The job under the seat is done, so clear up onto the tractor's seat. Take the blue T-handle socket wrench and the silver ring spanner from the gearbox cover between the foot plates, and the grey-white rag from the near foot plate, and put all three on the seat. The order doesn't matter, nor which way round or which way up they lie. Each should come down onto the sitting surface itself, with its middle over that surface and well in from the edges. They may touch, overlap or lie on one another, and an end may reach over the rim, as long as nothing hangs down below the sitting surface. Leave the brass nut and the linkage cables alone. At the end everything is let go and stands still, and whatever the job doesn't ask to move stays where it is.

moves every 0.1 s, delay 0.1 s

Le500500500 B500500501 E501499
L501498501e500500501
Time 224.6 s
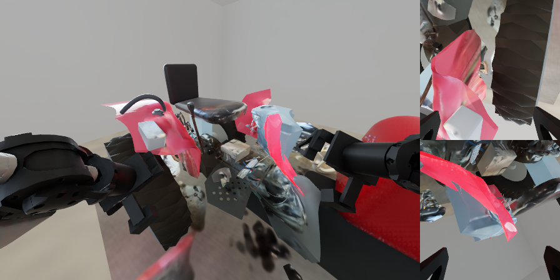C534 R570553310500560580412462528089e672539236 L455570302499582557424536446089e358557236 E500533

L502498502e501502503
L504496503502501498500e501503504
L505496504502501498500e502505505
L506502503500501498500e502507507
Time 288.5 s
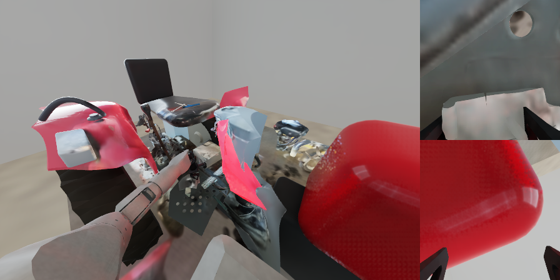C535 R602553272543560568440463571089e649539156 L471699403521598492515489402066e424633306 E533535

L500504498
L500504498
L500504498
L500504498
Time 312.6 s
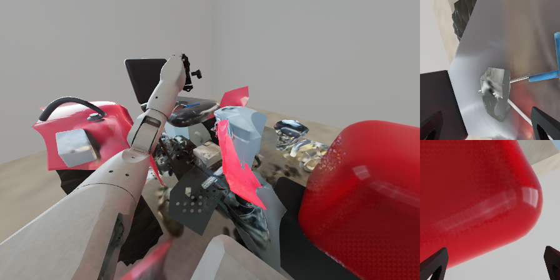C535 R602553272543560568440463571089e649539156 L458541473494566575524574437084e439571349 E533535

hold
hold
hold
hold
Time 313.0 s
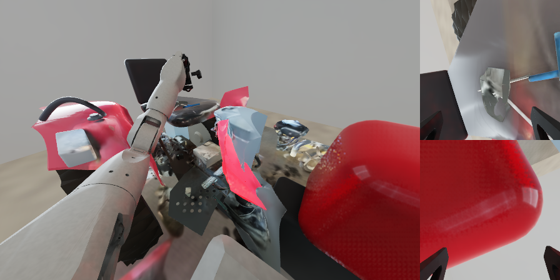C535 R602553272543560568440463571089e649539156 L458541473494566575524574437084e439571349 E533535

hold
hold
hold
hold
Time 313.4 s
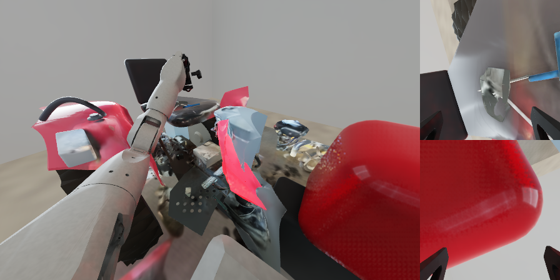C535 R602553272543560568440463571089e649539156 L458541473494566575524574437084e439571349 E533535

done
